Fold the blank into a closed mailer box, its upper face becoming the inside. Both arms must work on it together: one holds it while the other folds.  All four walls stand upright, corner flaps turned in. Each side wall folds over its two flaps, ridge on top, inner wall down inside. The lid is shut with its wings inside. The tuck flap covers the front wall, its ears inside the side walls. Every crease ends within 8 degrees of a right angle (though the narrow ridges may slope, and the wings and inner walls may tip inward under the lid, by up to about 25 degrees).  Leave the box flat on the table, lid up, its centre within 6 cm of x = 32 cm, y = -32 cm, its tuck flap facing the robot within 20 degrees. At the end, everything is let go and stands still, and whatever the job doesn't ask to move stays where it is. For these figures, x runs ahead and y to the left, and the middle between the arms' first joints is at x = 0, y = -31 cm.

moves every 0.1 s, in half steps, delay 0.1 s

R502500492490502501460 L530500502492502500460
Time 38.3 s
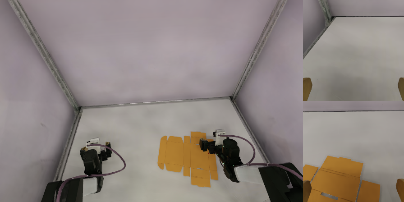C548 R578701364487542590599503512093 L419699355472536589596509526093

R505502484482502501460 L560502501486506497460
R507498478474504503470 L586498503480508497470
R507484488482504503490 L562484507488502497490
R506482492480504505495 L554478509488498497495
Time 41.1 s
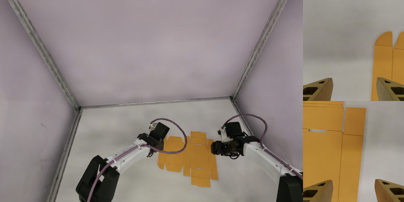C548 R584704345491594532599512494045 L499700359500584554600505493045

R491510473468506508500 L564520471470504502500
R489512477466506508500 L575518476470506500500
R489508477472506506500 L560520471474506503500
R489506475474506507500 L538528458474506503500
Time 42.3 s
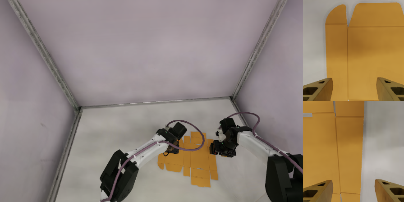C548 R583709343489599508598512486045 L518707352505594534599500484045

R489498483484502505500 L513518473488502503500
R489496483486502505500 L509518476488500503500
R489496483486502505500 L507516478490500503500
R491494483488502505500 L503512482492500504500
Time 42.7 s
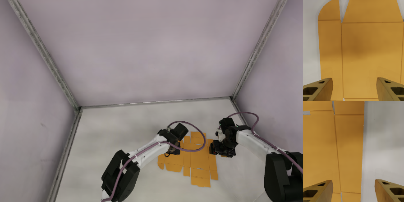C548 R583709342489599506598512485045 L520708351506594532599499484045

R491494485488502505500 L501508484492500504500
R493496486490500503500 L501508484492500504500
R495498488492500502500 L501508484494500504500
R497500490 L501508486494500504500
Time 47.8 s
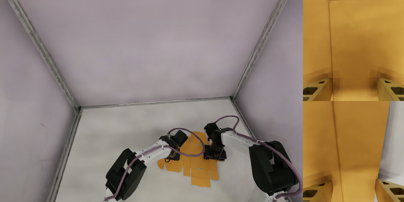C548 R578720340506600498599493484045 L520721348505596529599499484045

R490478507500502504500 L496518496
R490472507502500508500 L496518496
R490474507504500508500 L494518496
R488474507504500508500 L496518496
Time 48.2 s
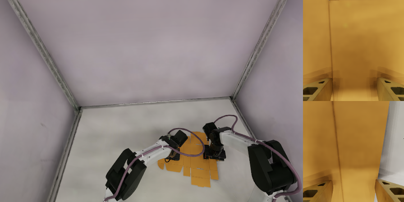C548 R578720340508600497598492484045 L520721348505596529599499484045

R490474507504500508500 L494518496
R490474507502500508500 L494518496
R490474507504500508500 L494518496
R490474507504500508500 L494518496
R490478507504500508500 L496518496
R490480507504500508500 L494518496
R492484506504500506500 L496518496
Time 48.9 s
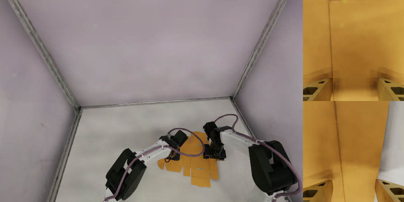C548 R577718340507600496598493484045 L520721348505596529599499484045

R494492506 L494518496
R498498506 L496518496
R500504504 L494518496
R500504504 L494518496
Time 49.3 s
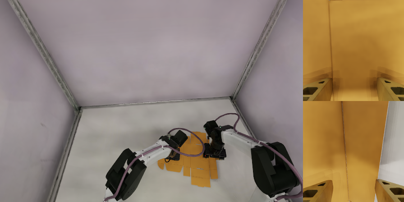C548 R576716340504600497598495483045 L520721348505596529599499484045

R500504504 L496518496
R500504504 L494518496
R500504504 L496518496
R500504504 L496518496
R502504502 L494518496
L494518496
L494518496
L496518496
L494518496
L496518496
L496518496
L494518496
L494518496
R516498499 L496518496
R532494496 L494518496
R530496494501500514492 L494518496
R529498490503500526492 L494518496
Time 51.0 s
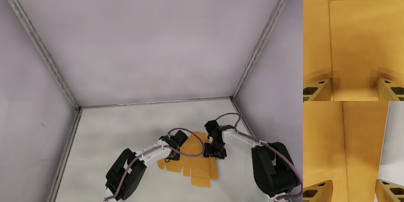C548 R577716342501600499599498484043 L520721348505596529599499484045

R523496481504500536495 L496518496
R515490479506498540500 L494518496
R507486482508496544500 L494518496
R503486484507494546500 L494518496
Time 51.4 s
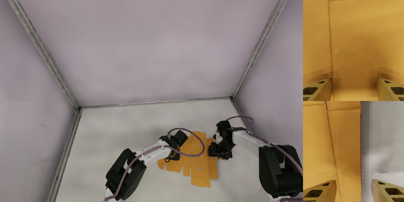C548 R581717342482598502597518481037 L520721348505596529599499484045

R501488482507494546500 L494518496
R499488480507494548500 L496518496
R495488478507494548500 L496518496
R495490478505494550500 L496518496
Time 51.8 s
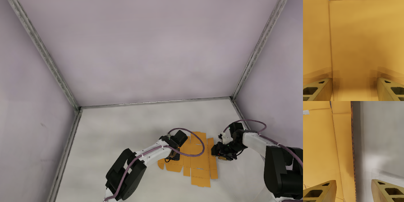C548 R583715342459591507590541483037 L520721348505596529599499484045

R493492476503494550500 L496518496
R491498473501494552500 L494518496
R485508473498494540500 L494518496
R480512471495494526500 L496518496
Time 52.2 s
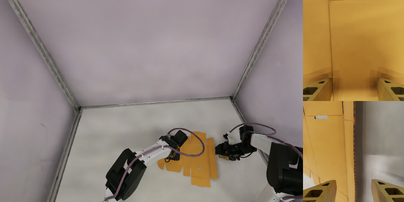C548 R584714344440579514578562488037 L520721348505596529599499484045

R478514471491494516500 L494518496
R484518471489496509500 L494518496
R488520471488498507500 L494518496
R490518469488500505500 L494518496
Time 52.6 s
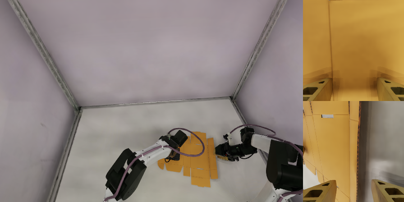C548 R583714344434574514574567491037 L520721348505596529599499484045

R492514470488500503500 L496518496
R492512470488500503500 L496518496
R481510473488500503500 L494518496
R471510474488500503500 L494518496
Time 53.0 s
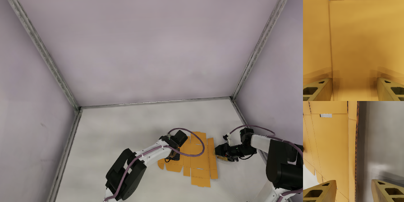C548 R582715343434574514573567491037 L520721348505596529599499484045

R469510480488500503490 L496518496
R469506486490500503490 L496518496
R479504489492502502478 L494518496
R487504485490504501483 L494518496
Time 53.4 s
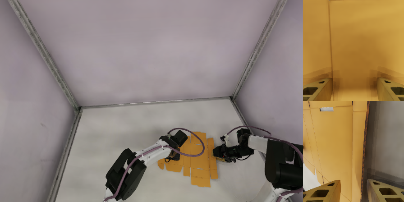C548 R579716343433574512573568491023 L520721348505596529599499484045

R491504483490504501492 L496518496
R493502484492502502500 L496518496
R493502484492502502500 L494518496
R493502484492502502500 L494518496
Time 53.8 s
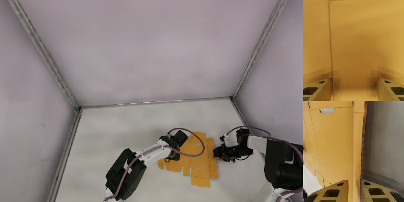C548 R579717343433573512573568490010 L520721348505596529599499484045

R493502486492502502490 L494518496
R497500490494500502490 L494518496
R498498494 L496518496
R500500492 L496518496
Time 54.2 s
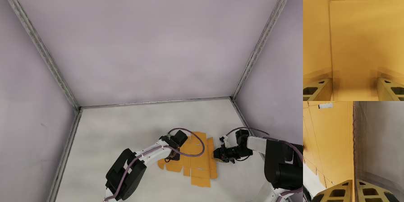C548 R578717341432573511572569488001 L520721348505596529599499484045

R500500494 L494518496
R500500494 L494518496
R500500494495500484500 L496518496
R498498494492500470500 L494518496
R496496494490500457500 L494518496
R496496494489502451500 L494518496
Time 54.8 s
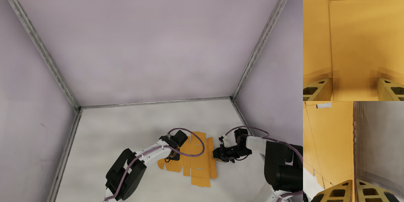C548 R577717342438578510577563487001 L520721348505596529599499484045

R496498496489502451500 L496518496
R496498496489502451500 L496518496
R496498496489502451500 L494518496
R496498496489502451500 L494518496
